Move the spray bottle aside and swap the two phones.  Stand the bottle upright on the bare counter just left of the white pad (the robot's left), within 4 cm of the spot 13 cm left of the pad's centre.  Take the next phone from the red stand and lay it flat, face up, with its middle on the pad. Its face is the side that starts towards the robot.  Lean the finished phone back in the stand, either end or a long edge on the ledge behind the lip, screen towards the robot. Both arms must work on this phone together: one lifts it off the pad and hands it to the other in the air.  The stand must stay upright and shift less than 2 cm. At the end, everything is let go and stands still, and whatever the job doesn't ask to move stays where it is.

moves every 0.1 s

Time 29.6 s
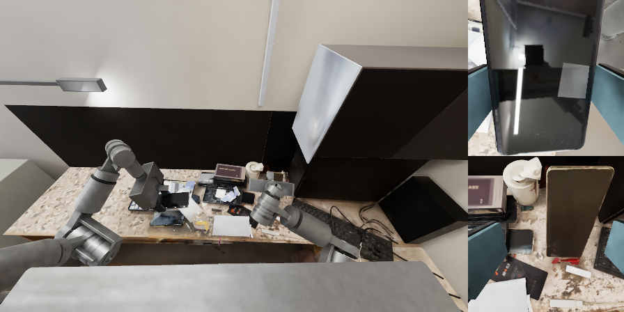C545 R540647350516578561598495480081e574621277 L429653331522597495512492401074e395617287 E500545

R522511517500506499500e519494516
R516512515
R510511508
R507508505
R502505503
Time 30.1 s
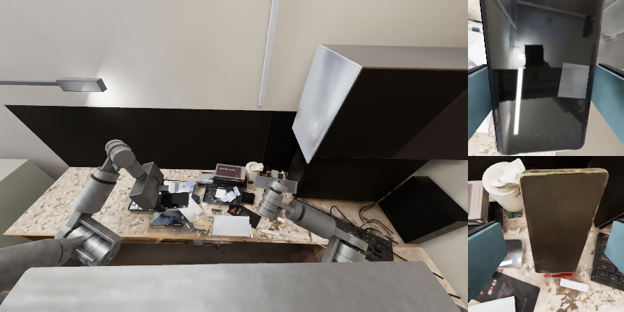C545 R546652356519577561597494477081e580620281 L429653331522597495512492401074e395617287 E500545

R501502501e505498505
Re504498505
hold
hold
hold
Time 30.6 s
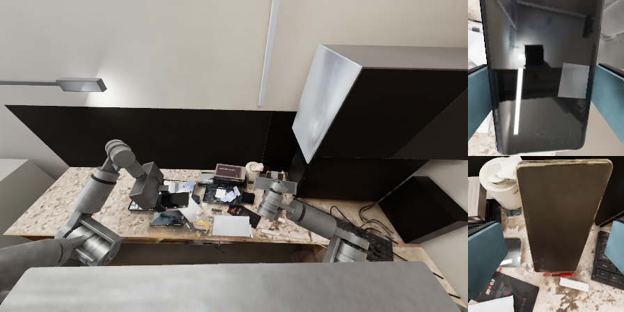C545 R546653355519577560597494477081e581620282 L429653331522597495512492401074e395617287 E500545

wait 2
R501502502500501500500
R502504504499502499500
R504507507499503499500
R505508509500503499500
R505508508e505494508
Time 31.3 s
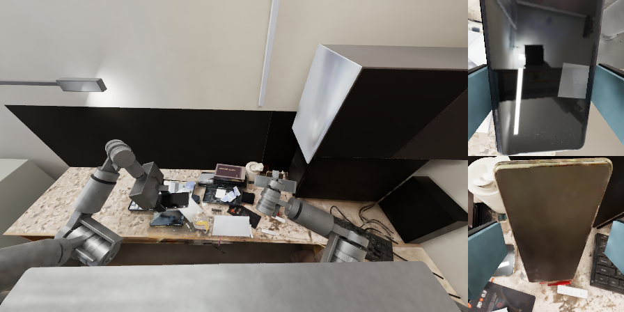C545 R548656358523578559596492473081e581619283 L429653331522597495512492401074e395617287 E500545

R503508506e507494509
R504506505
R504505504
R504503502
R504502501
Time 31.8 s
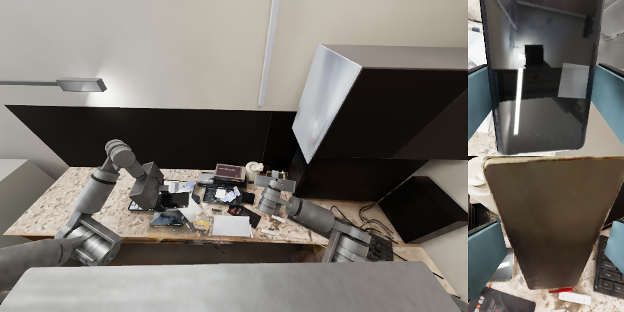C545 R549658360523577559596492473081e584618285 L429653331522597495512492401074e395617287 E500545

R504503501
R504504502e506497505
R503505503e507496506
R503504504
R501503503501497502500
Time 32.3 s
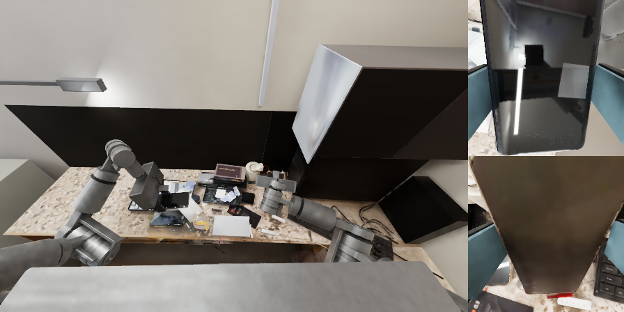C545 R550659362522577560596493474081e586617286 L429653331522597495512492401074e395617287 E500545

R500501502501494504500
R501501500500494504500
R501501500500495503500
R501500500500498501494
R501500500500500500494
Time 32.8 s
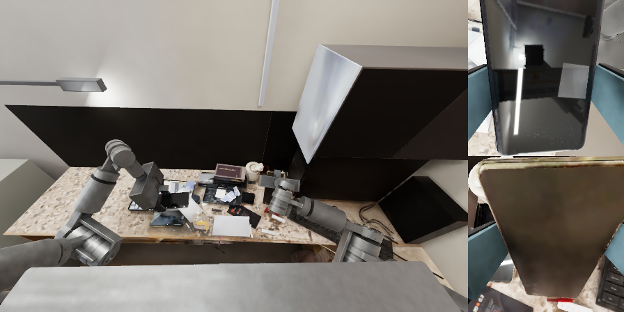C545 R550659362513578562598498482080e592618285 L429653331522597495512492401074e395617287 E500545

R500501500500500500487
R500501500500500500494
R500501500500500500494
R500501500500500500494
R500501500500500500504
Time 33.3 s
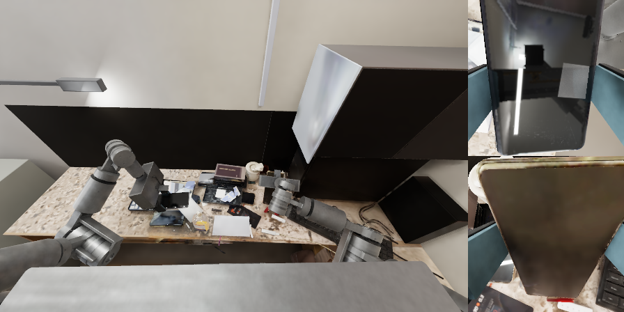C545 R550659362513578562598498482080e592618285 L429653331522597495512492401074e395617287 E500545

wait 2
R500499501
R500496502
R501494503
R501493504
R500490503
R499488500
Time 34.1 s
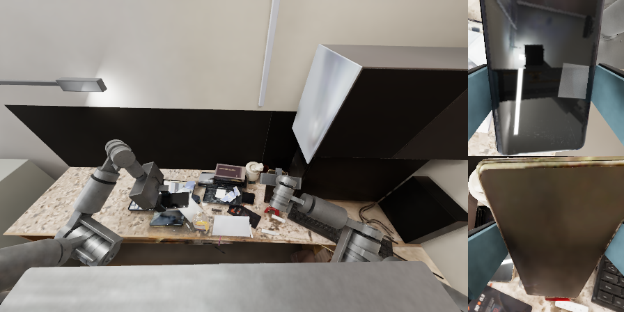C545 R551656363514578561598497481080e592617287 L429653331522597495512492401074e395617287 E500545

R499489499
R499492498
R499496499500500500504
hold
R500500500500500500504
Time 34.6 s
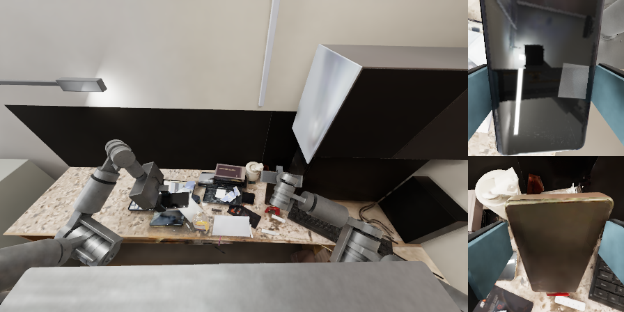C545 R551653363514578561598497481070e592616288 L429653331522597495512492401074e395617287 E500545

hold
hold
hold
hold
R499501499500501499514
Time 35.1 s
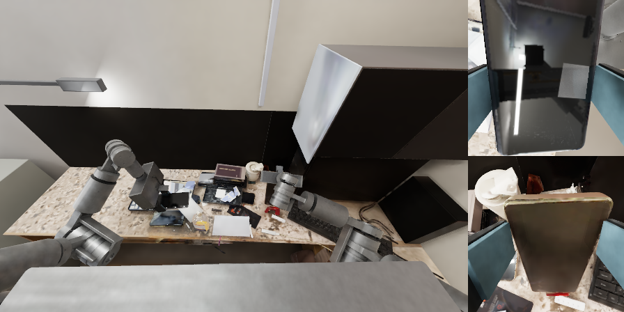C545 R551653363514578561598497481068e592616288 L429653331522597495512492401074e395617287 E500545

R499503497500502498514
R497505494499503497506
R496507492499504496500
R496507493499504497500
R496507493499504497500
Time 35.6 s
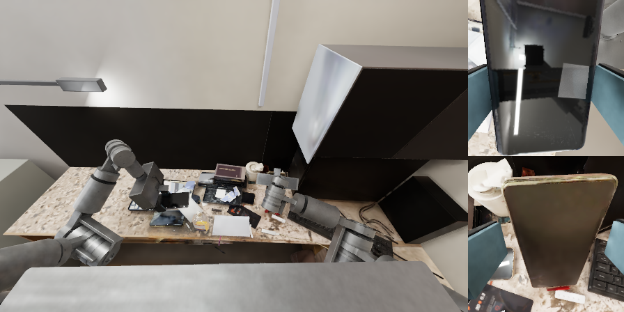C545 R550655360523578559596491475081e587616288 L429653331522597495512492401074e395617287 E500545

R498506497499502498500
R500506501e501497504
R502506503e504496505
R504506503
R504503502
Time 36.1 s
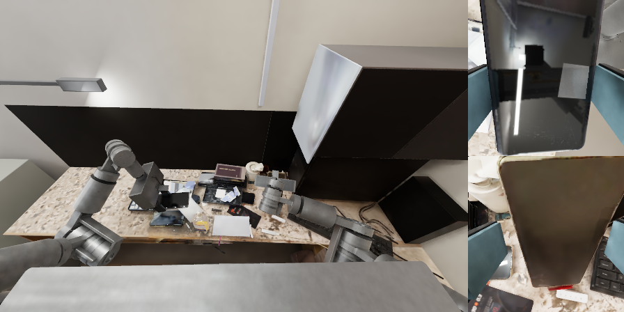C545 R549658360523578558596490474081e586615288 L429653331522597495512492401074e395617287 E500545

R504502501
R504503502
R504504502
R503505502
R503505503
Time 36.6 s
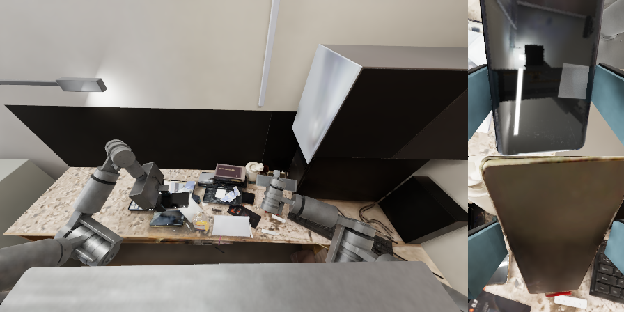C545 R551659361524578558596490474081e588615288 L429653331522597495512492401074e395617287 E500545

R501504503500497502500
R500502502501494505500e520502500
R501501501501494505500e520502499
R502501500500496503500
R501501500500498501493
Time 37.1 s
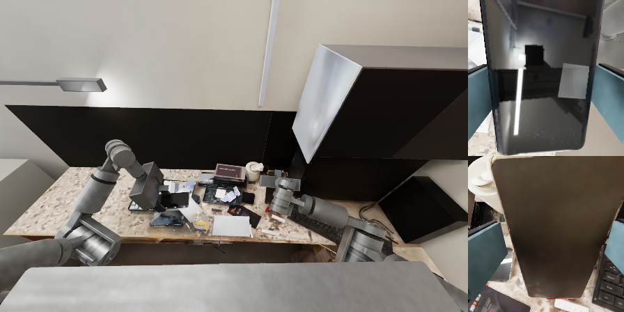C545 R551659362514578561598496483080e594616288 L429653331522597495512492401074e395617287 E500545

R501501500500500500493
R500501500500500500488
R499501500500500500490
R500501500500500500495
hold
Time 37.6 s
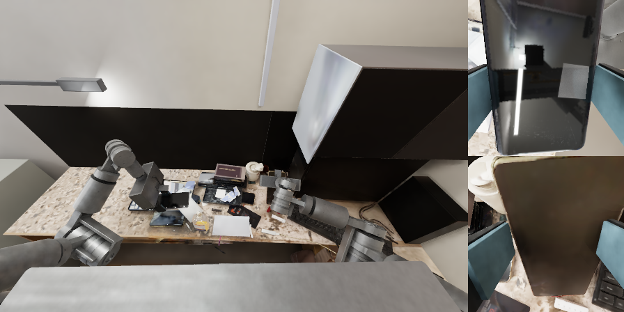C545 R551659362514578561598496483068e594616288 L429653331522597495512492401074e395617287 E500545

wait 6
R500500499
R499499498
R499498497
R499497495
R499497495
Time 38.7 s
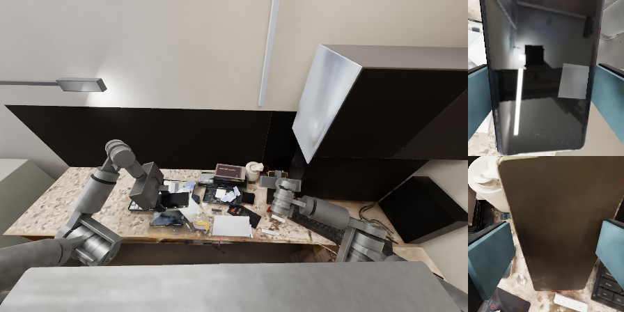C545 R551658361514578561598496483067e595616287 L429653331522597495512492401074e395617287 E500545

R498497495
R499495495500499501504
R501495495500498502500
R503493494501496502508
R504492493501494502506
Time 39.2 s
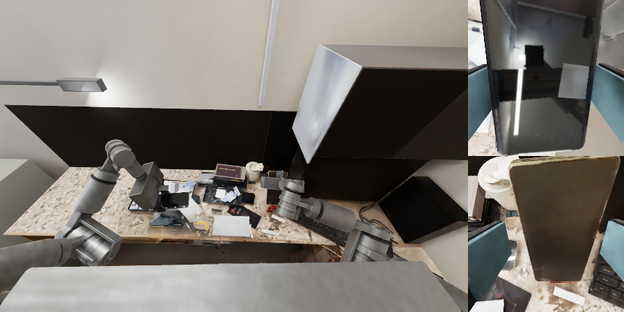C545 R551655358509578562599499487075e598617286 L429653331522597495512492401074e395617287 E500545

R505493493500494503507
R505492493500495503505
R504494495500496502500
R502496496500497502500
R502498498
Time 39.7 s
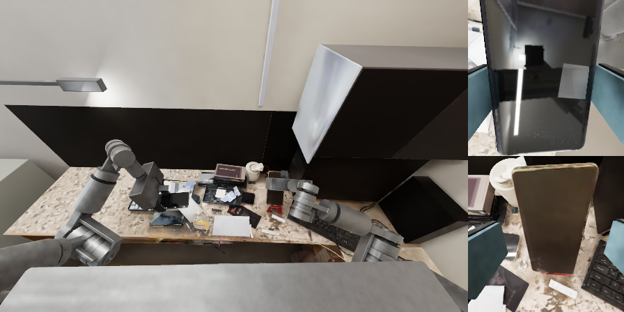C545 R553652355501578562600503495081e605618285 L429653331522597495512492401074e395617287 E500545

hold
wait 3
R500501501
R500502501
R500503502499499499500
R500504504498499498500
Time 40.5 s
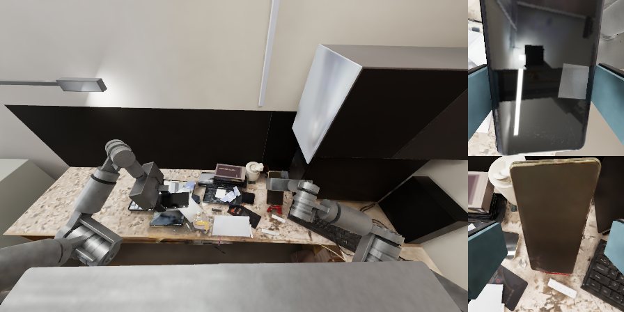C545 R554653355501579561600502495081e605618285 L429653331522597495512492401074e395617287 E500545

R501505505497499498500
R501506506497499498500
R501505506498499498500
R500504504498499499500
R500503503
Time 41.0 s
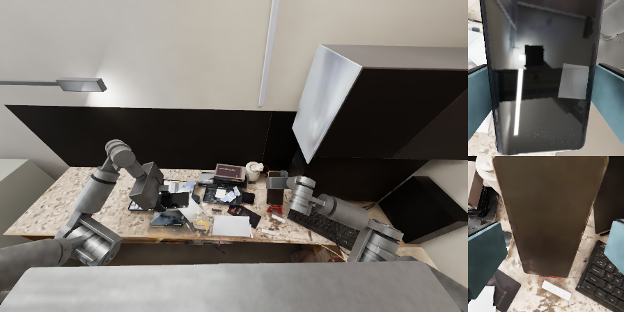C545 R555656357503582557600499497081e604616287 L429653331522597495512492401074e395617287 E500545

R500502502
hold
hold
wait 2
R500502502
R500503503
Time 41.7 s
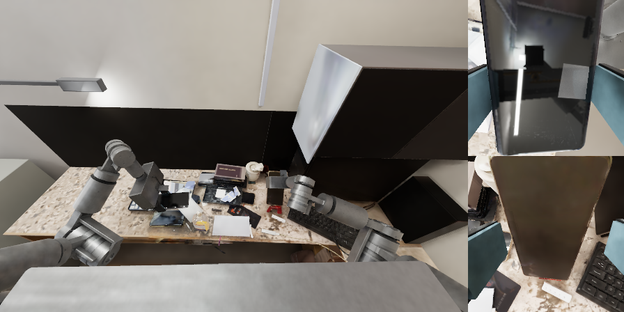C545 R555656358503582557600499497081e604616287 L429653331522597495512492401074e395617287 E500545

R499504504
R499505505
R499505505
R499505505
R499504504
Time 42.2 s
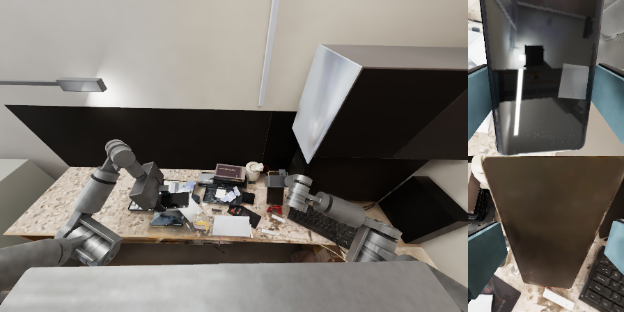C545 R554658361503582557600499497081e604616287 L429653331522597495512492401074e395617287 E500545

R498503503
R498502502
R498501501
R498501500
R498501500
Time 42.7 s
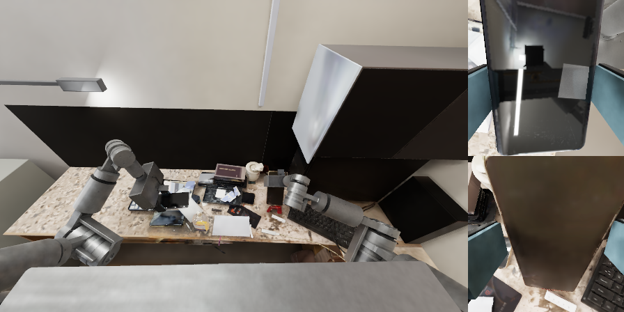C545 R553659361503582557600499497081e603615288 L429653331522597495512492401074e395617287 E500545

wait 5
R499500500
R498500500
R498501500
R499501501
R499501501
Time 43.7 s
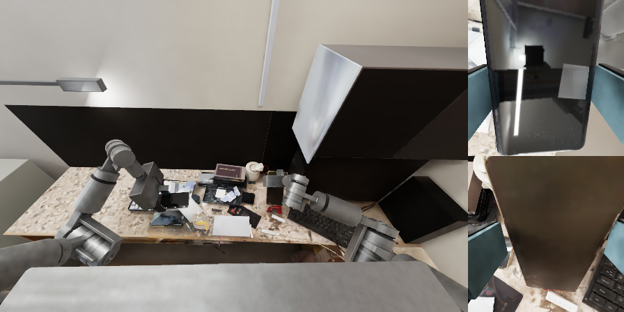C545 R552659362503582557600499497081e602615288 L429653331522597495512492401074e395617287 E500545

R499502502
R499502502
R499502502
R500502502
R500502501
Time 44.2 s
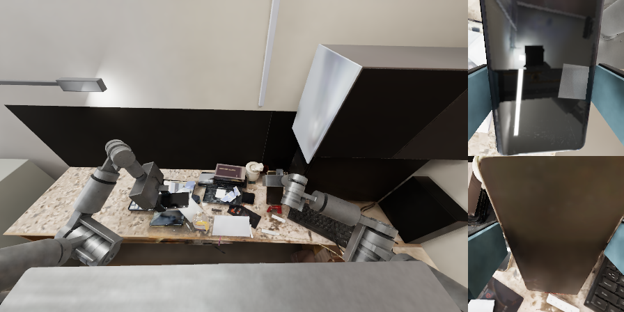C545 R552660363503582557600499497081e601615288 L429653331522597495512492401074e395617287 E500545

R500502501
hold
hold
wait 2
R499500500499501499500
R499500501
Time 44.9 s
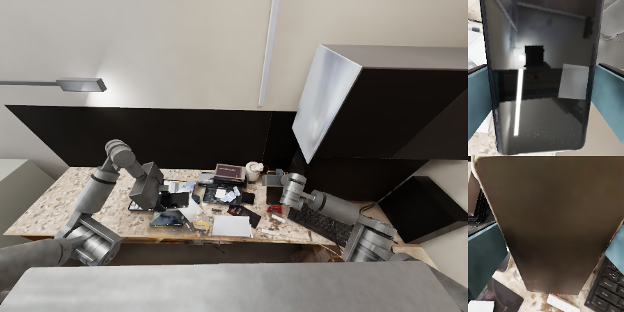C545 R552660363503582557600498496081e600615289 L429653331522597495512492401074e395617287 E500545

R499501501500502499500
R501502501500503498500
R499501501500503497500
R499501501500503497500
hold
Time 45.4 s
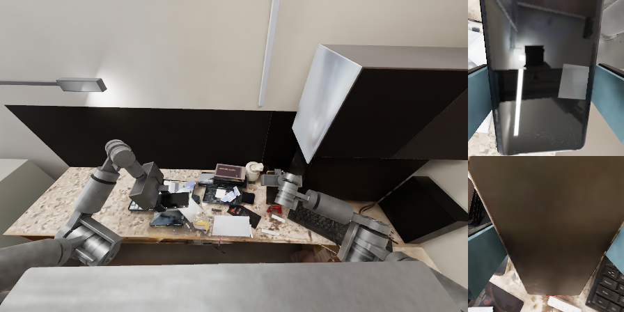C545 R552661363508582557600495492081e597614289 L429653331522597495512492401074e395617287 E500545

R500501501500502499500
R500501501500501499492
R500500500500500500492
R500500500500501500487
R500501500499501499492
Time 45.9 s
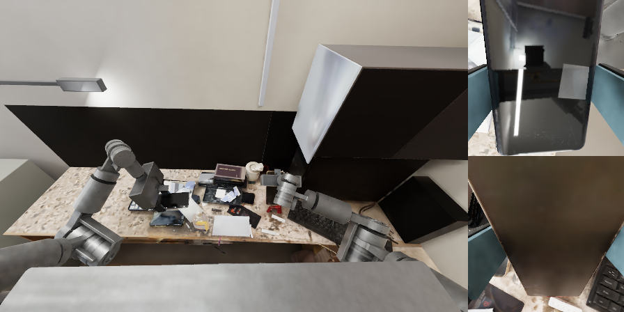C545 R551661363509582557599495491080e597614290 L429653331522597495512492401074e395617287 E500545

R500501500500500500492
R500500500500500500492
hold
hold
hold
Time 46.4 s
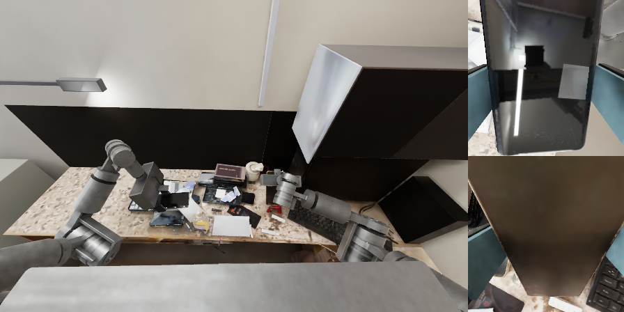C545 R551661363510582556599494491080e596614290 L429653331522597495512492401074e395617287 E500545

hold
R500499501
R500497502
R500495504
R499493506
R499489504
R499487501
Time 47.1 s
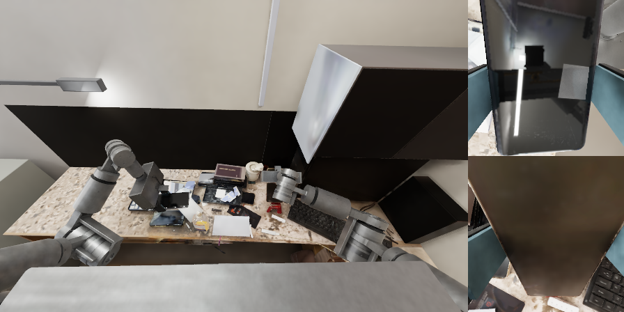C545 R552658365511582556599494491080e596612292 L429653331522597495512492401074e395617287 E500545

R499489499
R499491499
R499495499
hold
hold
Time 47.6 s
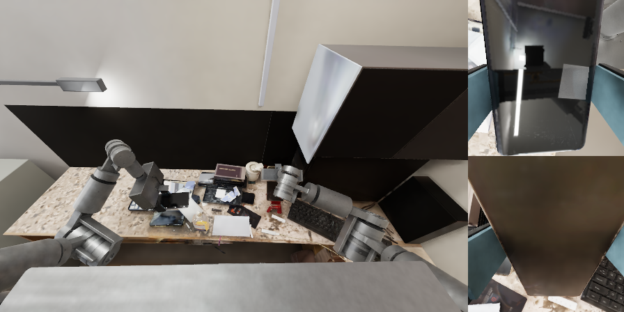C545 R551654365510582556599494491080e595611293 L429653331522597495512492401074e395617287 E500545

hold
R497501496499503502490
R495501492498506503490
R489500484495512505490
R485500478492518507490
R477505474490522510490
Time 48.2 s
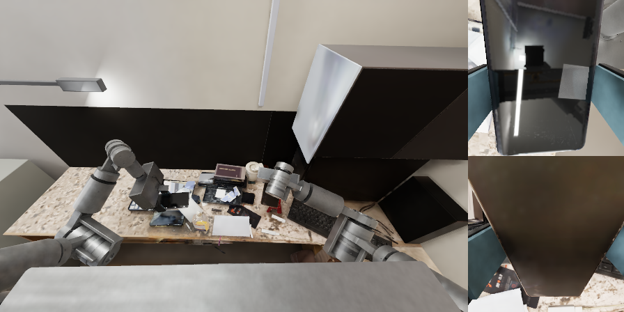C545 R548654358514587548596499473080e588611293 L429653331522597495512492401074e395617287 E500545

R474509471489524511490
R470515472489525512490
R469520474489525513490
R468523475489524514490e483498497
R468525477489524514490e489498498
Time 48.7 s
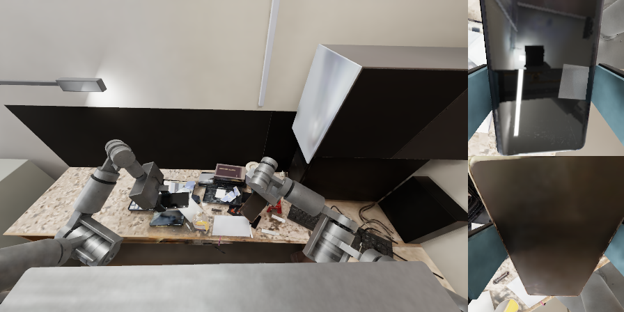C545 R533662344508597522572509431080e573610290 L429653331522597495512492401073e395617287 E500545

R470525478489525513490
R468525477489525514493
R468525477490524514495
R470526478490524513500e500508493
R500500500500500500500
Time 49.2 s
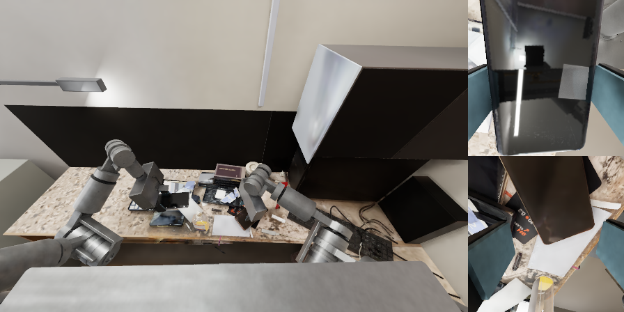C545 R516674333489599503533507406067e568612286 L429653331522597495512492401073e395617287 E500545

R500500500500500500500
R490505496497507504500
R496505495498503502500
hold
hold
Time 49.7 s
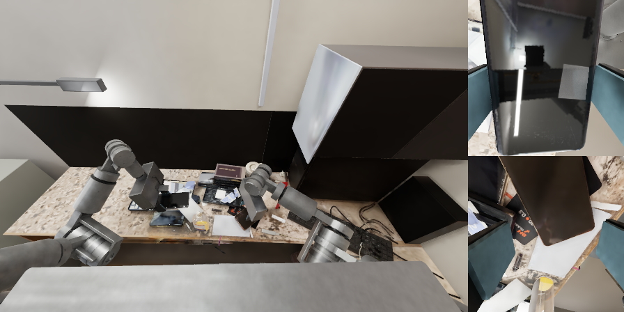C545 R515675333487599503530507405067e569612286 L429653331522597495512492401073e395617287 E500545

hold
hold
R502502501499498500515
R503504502499496501515
R507507505499493503506
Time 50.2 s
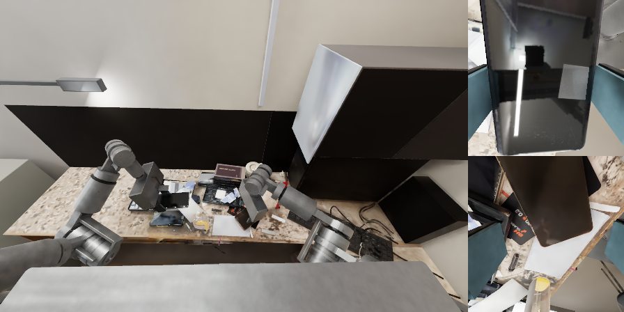C545 R515676332487599501533506406081e569612287 L429653331522597495512492401073e395617287 E500545

R510509506498490504500e518495512
R514511508497487504500e519491516
R518513511497485504500
R515512509497487505500
R512510507497489504500
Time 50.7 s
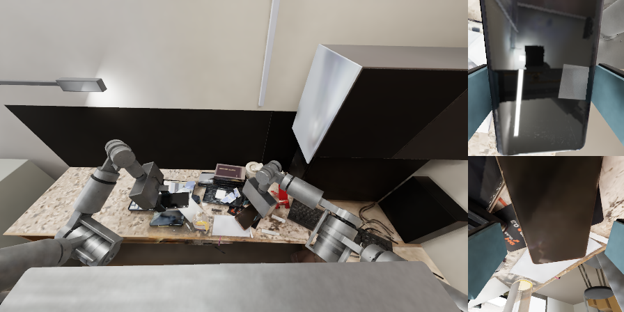C545 R522682336478597491556505417081e576608293 L429653331522597495512492401073e395617287 E500545

R508507506498493503500
R506504504499495502500
R503502502
hold
hold
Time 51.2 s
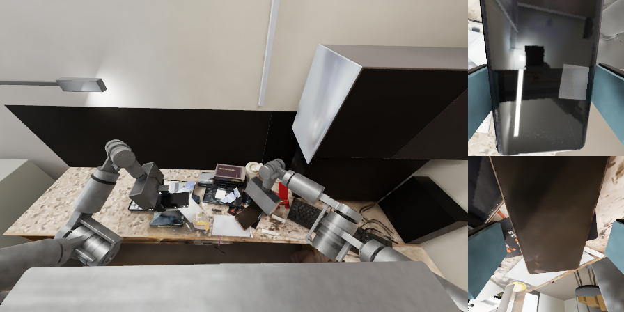C545 R525684338477597488561505421081e575606294 L429653331522597495512492401073e395617287 E500545

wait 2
R498502499
R496503499
R493504499
R492505498
R495506499
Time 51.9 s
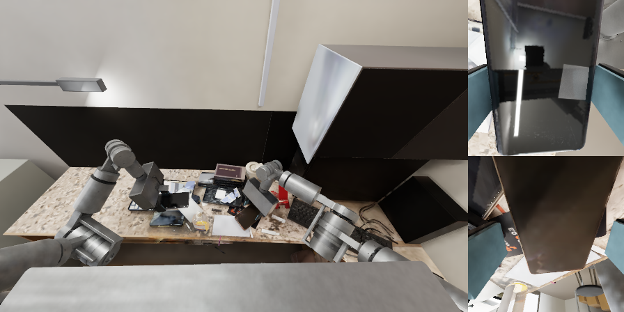C545 R522685338476596488561505421081e573605294 L429653331522597495512492401073e395617287 E500545

R498506500
R499505499
R500505499
R501504498e504497503
R502502498e507498504
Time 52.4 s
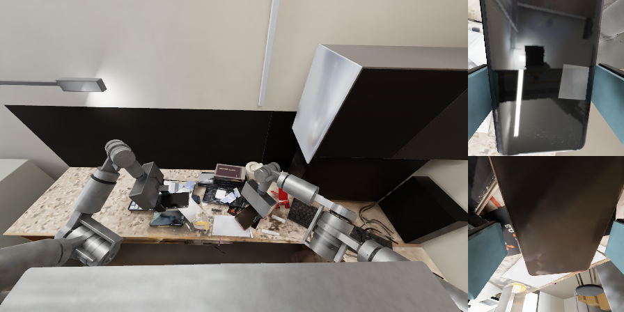C545 R521687337476596488561505421081e572604294 L429653331522597495512492401073e395617287 E500545

R504502499
R503502499
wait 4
R500501500
R500502499
R500503499
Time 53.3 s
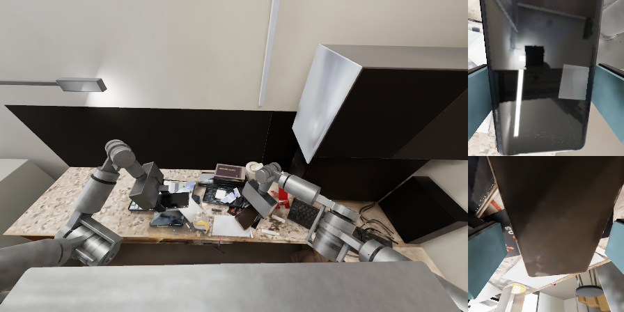C545 R521687337476596488561506421081e574605294 L429653331522597495512492401073e395617287 E500545

R501504499
R501503499
R501502498
R502502498
R502501498e507499503
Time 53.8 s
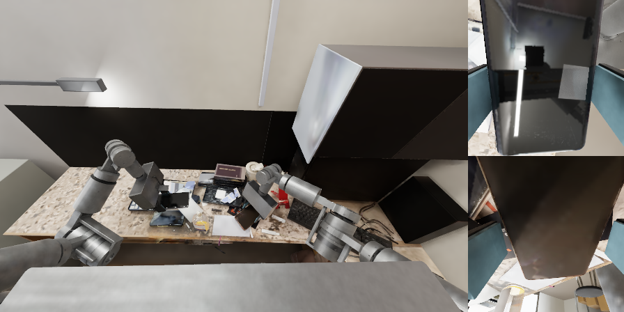C545 R522688336476596488561506421081e575606294 L429653331522597495512492401073e395617287 E500545

R502501498e507498504
R504502499
hold
hold
hold
